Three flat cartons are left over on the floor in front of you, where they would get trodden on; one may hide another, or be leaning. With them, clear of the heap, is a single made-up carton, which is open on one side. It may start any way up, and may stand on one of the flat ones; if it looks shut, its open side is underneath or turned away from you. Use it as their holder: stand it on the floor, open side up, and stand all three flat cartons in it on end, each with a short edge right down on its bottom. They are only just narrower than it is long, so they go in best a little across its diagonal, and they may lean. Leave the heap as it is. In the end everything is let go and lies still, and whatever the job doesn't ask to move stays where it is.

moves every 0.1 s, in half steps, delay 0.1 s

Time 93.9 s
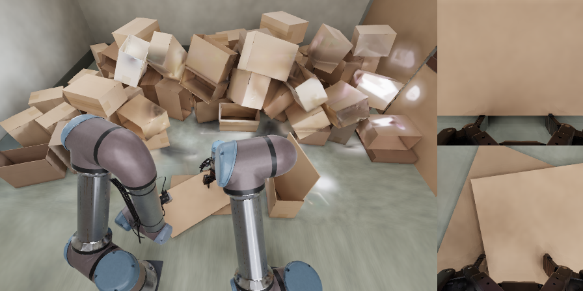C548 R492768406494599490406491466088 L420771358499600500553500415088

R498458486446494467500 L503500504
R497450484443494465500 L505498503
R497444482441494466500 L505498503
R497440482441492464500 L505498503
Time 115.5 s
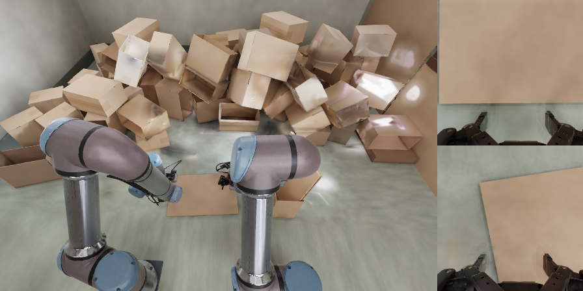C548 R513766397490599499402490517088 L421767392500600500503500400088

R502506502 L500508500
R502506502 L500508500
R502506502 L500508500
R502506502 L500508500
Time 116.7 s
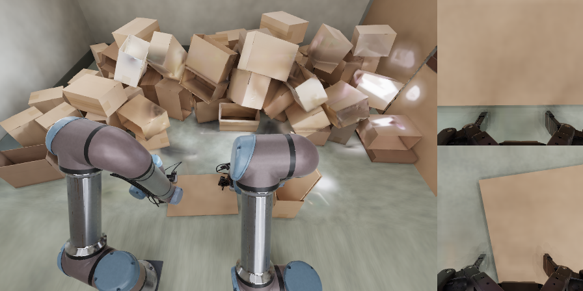C548 R513768397490599499402490517088 L421770392500600500503500400088

R500502502 L500504500
R500504500
L500504500
R500504500
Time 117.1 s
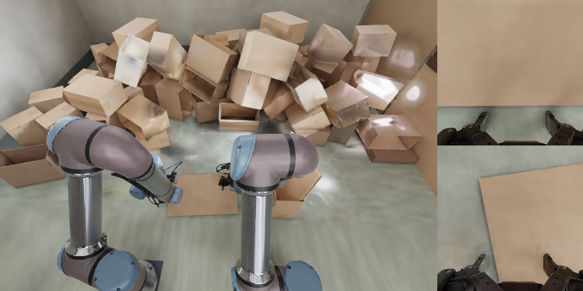C548 R513769398490599500402490517088 L421771392500600500503500400088

R500504500
R500504500 L500502500
R500504498 L500502500
R500504498
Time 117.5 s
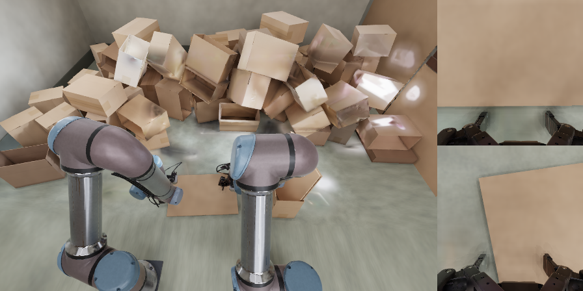C548 R513769398490599500402490517088 L421771392500600500503500400088

R500504498 L500502500
R500504498
R500504498 L500502500
R500504498 L500504500
R500504498
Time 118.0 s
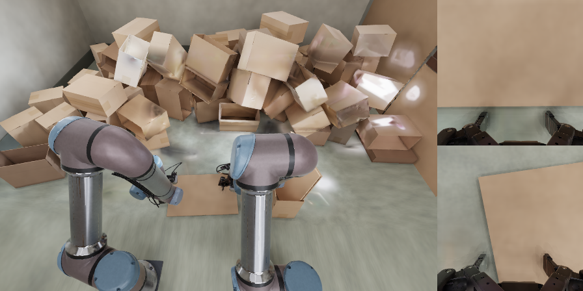C548 R513770398490599500402490517088 L421771392500600500503500400088

R500504498 L500504500
R500500500 L500500500
hold
L500498500
L500496498
L500494498
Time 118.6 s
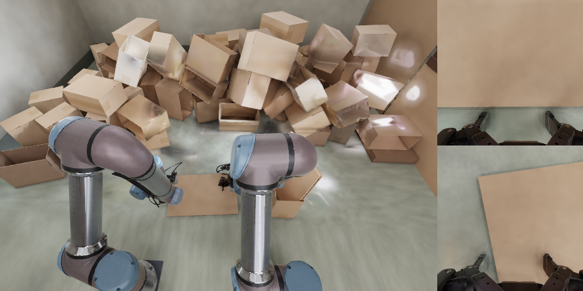C548 R513770398490599499402490517088 L422771393500600500503500400088

L499492496
L500494498
L500494498
L500496498
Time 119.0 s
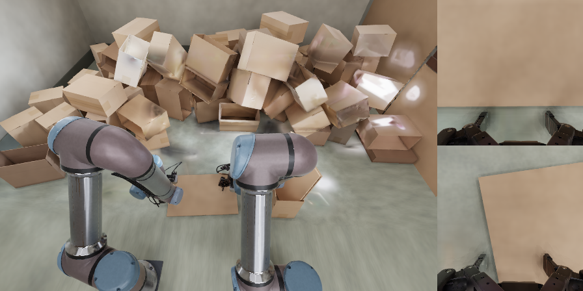C548 R513770398490599499402490517088 L421771393500600500503500400088

hold
hold
hold
hold
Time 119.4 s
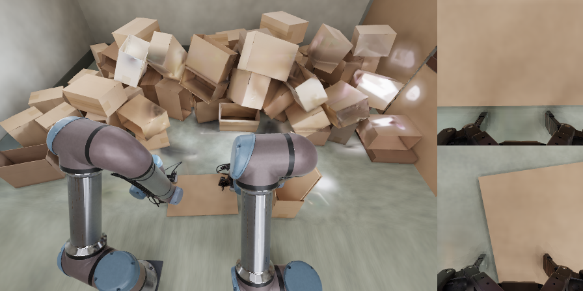C548 R513770398490599500402490517088 L421770392500600500503500400088

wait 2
R500502500
R500504500
R500504500
R500506498
R500508498
R500508498
R500508498
R500506498
R499508496
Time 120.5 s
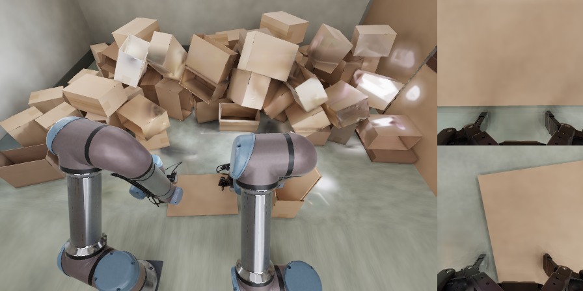C548 R513770398490599500402490517088 L421770392500600500503500400088

R500500500
hold
R500498498
R500496498
R500494498
R500494498
R500496498
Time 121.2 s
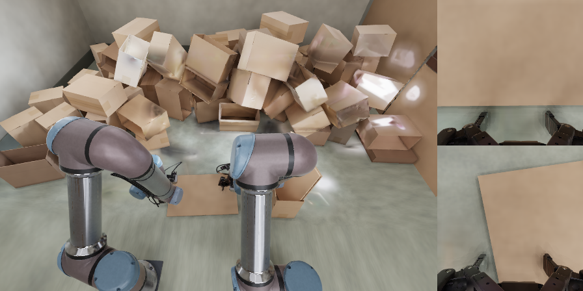C548 R513770398490600500402490517088 L421770392500600500503500400088

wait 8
R500502502 L500502500
R500504502 L500506500
R498504500 L502506500
R494504501 L504504499
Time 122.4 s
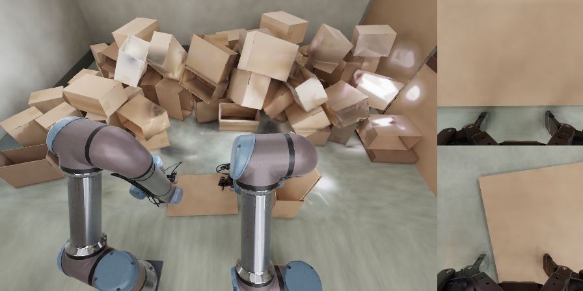C548 R513770398490599499402490517088 L421771392500600500503500400088

R492504501 L506502499
R490504500 L506502499
R490502502 L508502499
R492502499 L506502499
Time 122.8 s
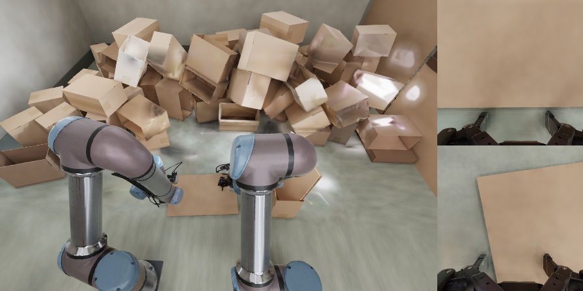C548 R512770398490599499402490517088 L422771392500600500503500400088

R494502501 L506500499
R494502501 L506500499
R494502501 L506500499
R492502501 L506500499
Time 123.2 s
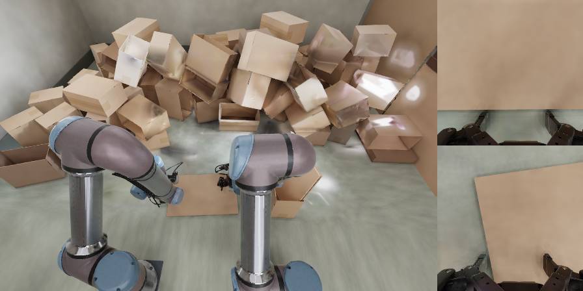C548 R512770398490599499402490517088 L423771392500600500503500400088

R492502501 L506500499
R492502501 L506500499
R492502499 L506500499
R492500499 L506500499502498500500
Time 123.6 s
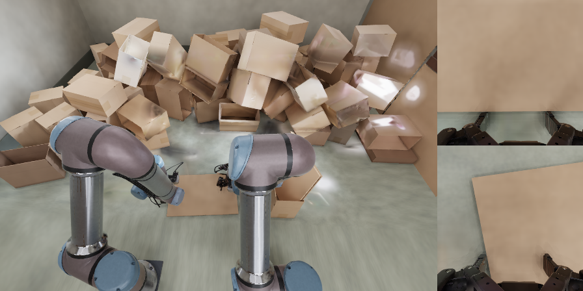C548 R511770398490599499402490517088 L424771392500600500503500400088

R492500499 L506500499
R494500501 L504500499
R496500501
R496500501
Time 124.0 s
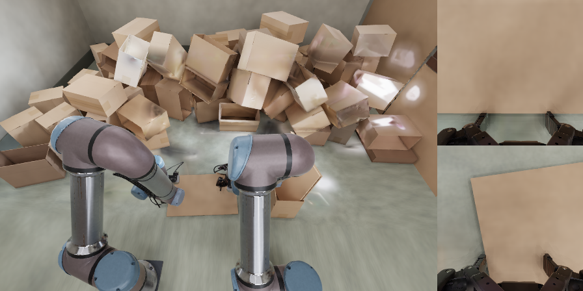C548 R510770397490600500402490517088 L424771392500600500504500400088

hold
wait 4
R496494499486500500500
R497486496470498501500
R497476494453496500500
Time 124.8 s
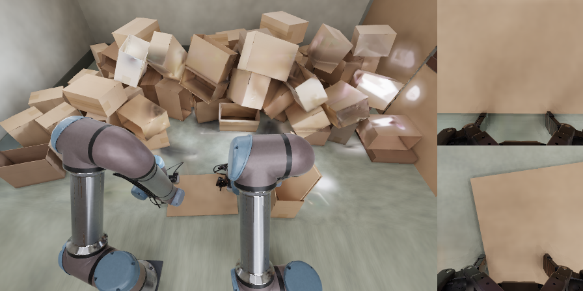C548 R510770397490599497402491518088 L424771392500600501504501400088

R495466493443494500500
R495456493437494499500
R492448491433494499500
R492444487433494499500
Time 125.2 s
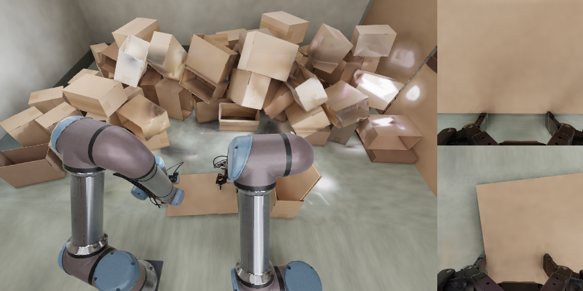C548 R510767397491597476402495517088 L424771392500600501504501400088

R490440488431494500500
R487430486437490511500
R485420486443488524500
R482398489460486539500
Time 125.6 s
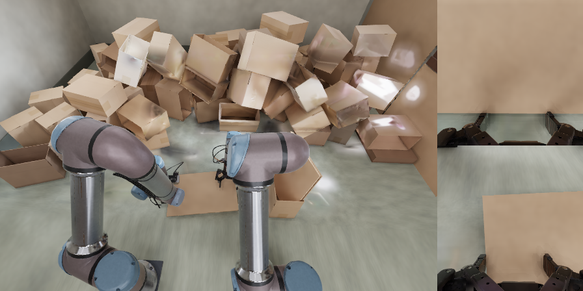C548 R509759395492585448401499514088 L424771392500600501504501400088

R478380490474486551500
R474364492488486559500
R470350493495488564500
R465344496503488566500
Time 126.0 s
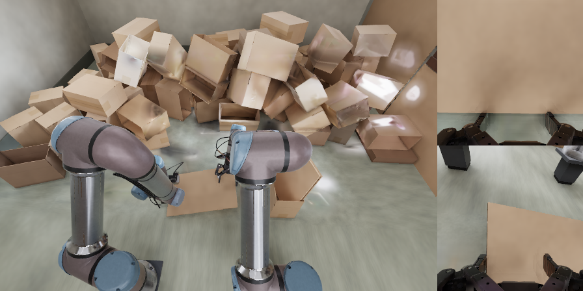C548 R507744394478575438403479509088 L424771392500600501504501400088

R459342497506490568500
R455350496510492567500
R451358496514494569500
R445376499515496560500
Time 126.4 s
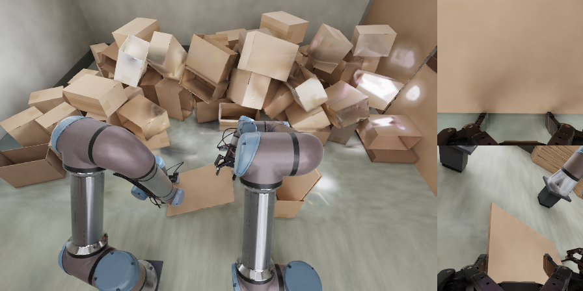C548 R501726393460568438412452504088 L424771392500600501504501400088

R440390502515498552500
R436402503516500544500
R434408503515500538500
R448432505523512526460
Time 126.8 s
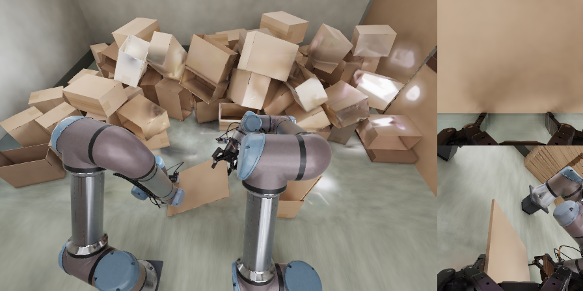C548 R495715393448562441423436500088 L424771392500600501504501400088

R462452505531522517460
R474472504540534509460
R485484505545542504490
R491490506547546502460
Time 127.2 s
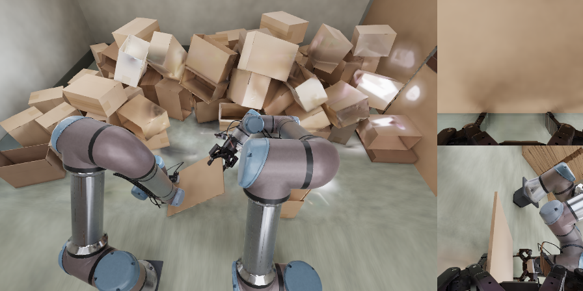C548 R489708393437564456429429498067 L424771392500600501504501400088

R493492505549548500460
R495492505549548500460
R495492505549548500460
R492490503536536498460
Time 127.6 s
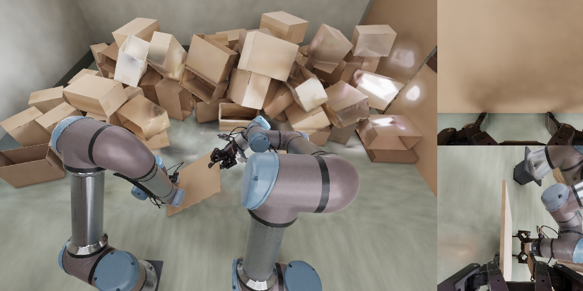C548 R488707394431571483429430497034 L424771392500600501504501400088

R490488502524524498466
R488484500513514496480
R486484500507506495490
R525458502503504495493
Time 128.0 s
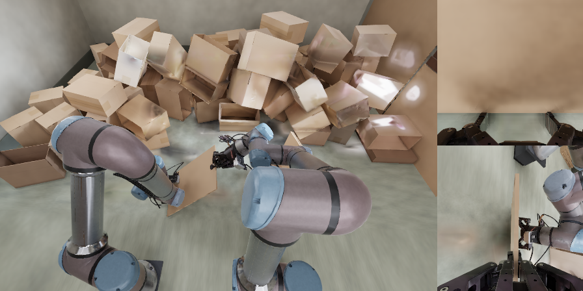C548 R487706394431572497428431497007 L424771392500600501504501400088

R563436503501502496493
R567396503501496482494
R557364502502490467494
R538340499502486453494
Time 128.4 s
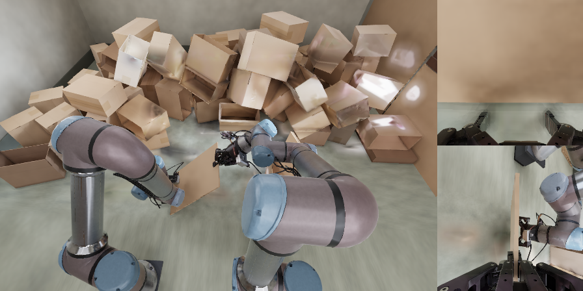C548 R492699395434575497425433497007 L424771392500600501504501400088

R522326498502482443494
R512362498500486453494
R508358499502484451494
R508354497501484449494
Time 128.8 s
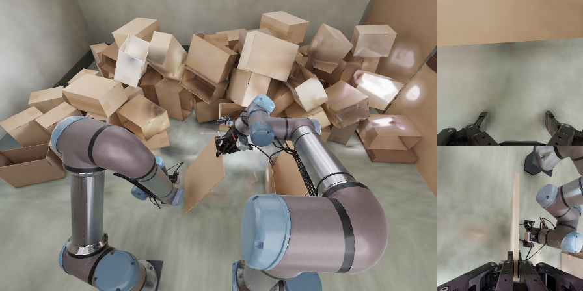C548 R495681395450586494414450491007 L424771392500600501504501400088

R506340499503482445494
R508326499502482439494
R506364499502486453494
R504404499500490467494
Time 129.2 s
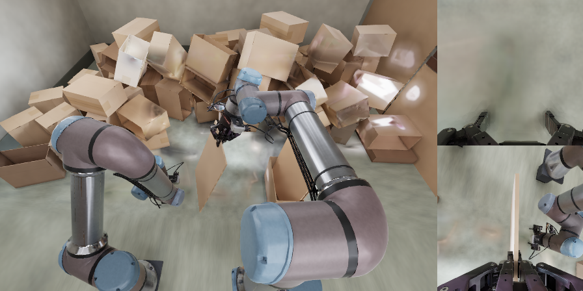C548 R496662394471595491406470485007 L424771392500600501504501400088

R502444500501494482494
R502472500500498490494
R502488500
R500496502
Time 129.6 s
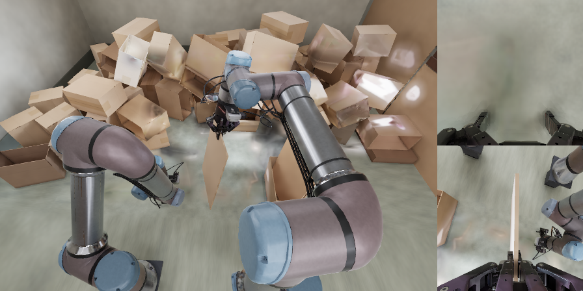C548 R496653394482598491404480481007 L424771392500600501504501400088

R500500502
hold
hold
hold
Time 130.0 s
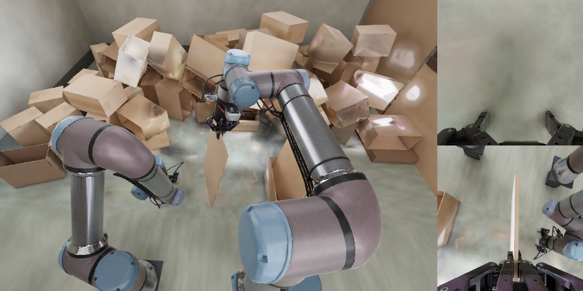C548 R496653395483598491404481481007 L424771392500600501504501400088

hold
R532490511502498498494
R614462535505496491494
R727422556507492481494
R712424551507494481494
R796392544505492473494
R730416525502494479494
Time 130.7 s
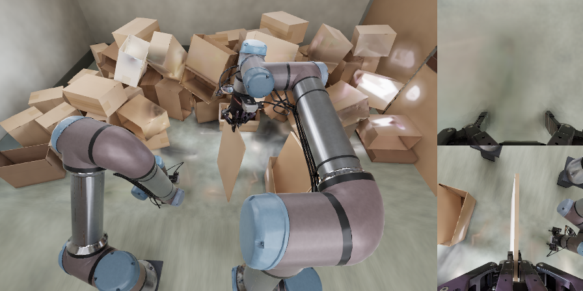C548 R519645401490599493403488479007 L424771392500600501504501400088

R785394503500492474494
R716418495499494480494
R739408475494492479494
R707418466495494481494
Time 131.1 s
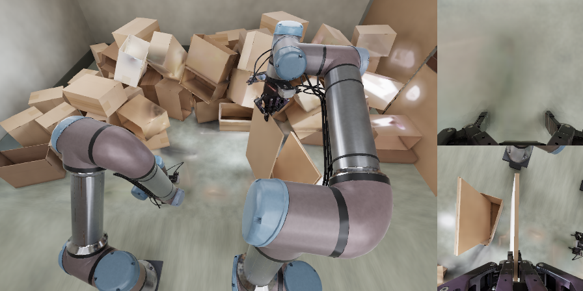C548 R549634402499600493403498476007 L424771392500600501504501400088

R655438469496494487494
R601458476496496490494
R556476484
R527486491
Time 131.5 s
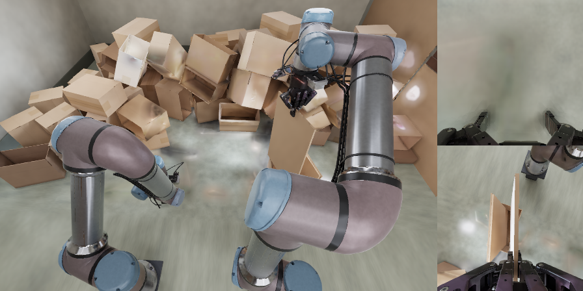C548 R567628399505600492404503474007 L424771392500600501504501400088

R513492496
R506496497
R502498498
R500498500
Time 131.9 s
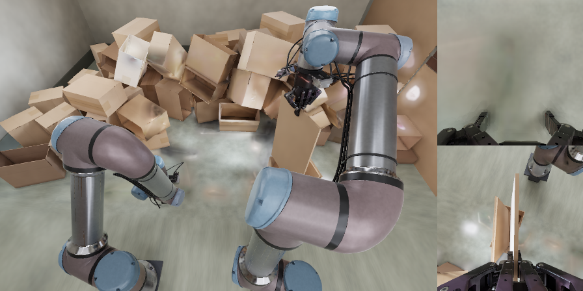C548 R568627398506599491404503474007 L424771392500600501504501400088

hold
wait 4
R508506501498500502494 L500492500
R518512501 L500484500
R526518500497502505494 L500478500
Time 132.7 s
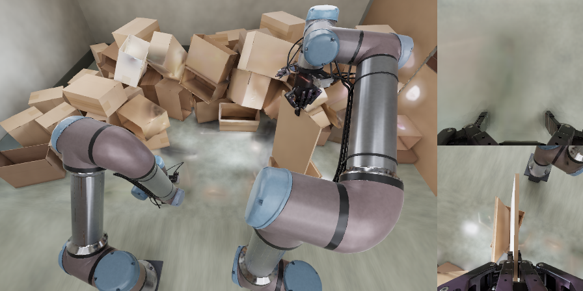C548 R569626398506599491404503473007 L424771392500600500504500400088

R535522500497502507494 L500472500
R535528500497502507494 L500470500
R533530500497502507494 L500468498
R524536500 L500468498
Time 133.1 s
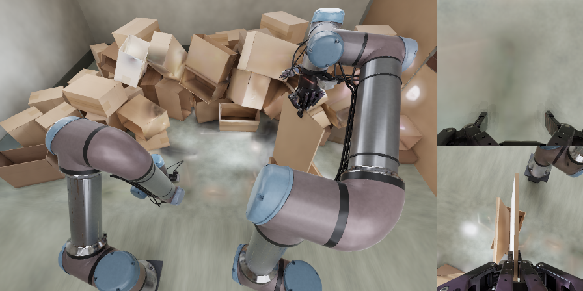C548 R572628398504599490403501474007 L424768392500600501504501400088

R518540499 L500468498
R511542504 L500468498
R508542509 L500468498
R506542511 L500466498
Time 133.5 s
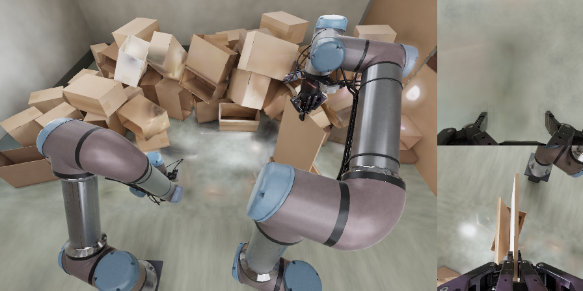C548 R574634399502599489403499475007 L424764392500600501504501400088

R504542511 L500466498
R505544505 L500466498
R504546499502500500494 L500468498
R505544491 L500468500
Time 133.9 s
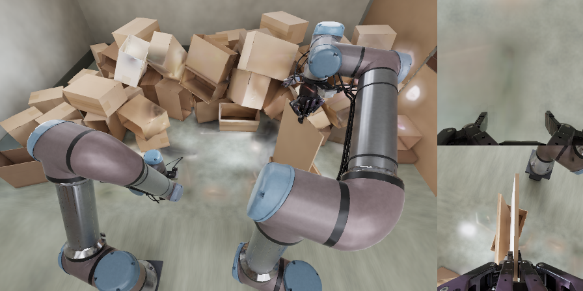C548 R575638400502599489403499475007 L424760392500600500504500400088

R505542485506500501494 L500468500
R505540481506500501494 L500466500
R506540477509500503494 L500466500
R506538477509500503494 L500466500
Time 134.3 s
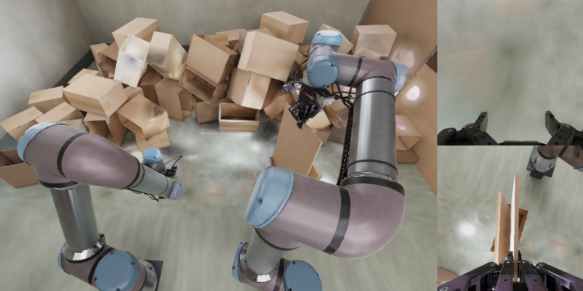C548 R575643398502600492403499475007 L424756392500600500504500400088

R506538475509500503494 L500466500
R506538475509500503494 L500466500
R506540475506500501494 L500466500
R506540475506500501494 L500474500
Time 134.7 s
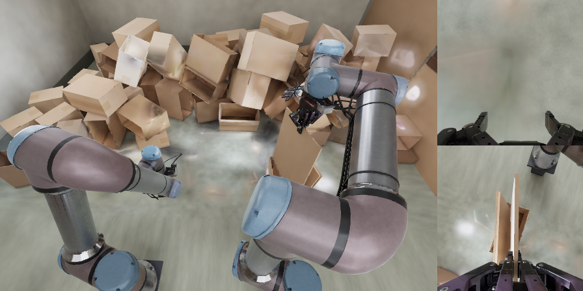C548 R576648395501600495403499475007 L424752392500600500504500400088

R506540475506500501494 L500482502
R506540477507500503494 L500490502
R506538477509500503494 L500494502
R505542483507500503494
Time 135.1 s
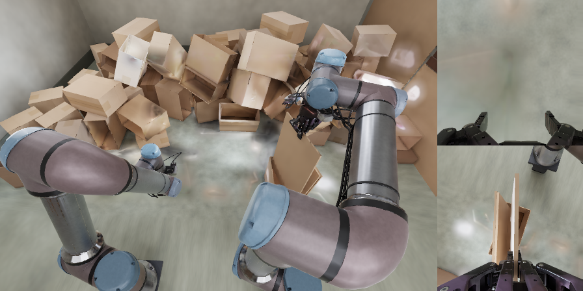C548 R576652393500600497403500475007 L424750392500600500504500400088

R504544487
R505548491
R503550495
R504550497
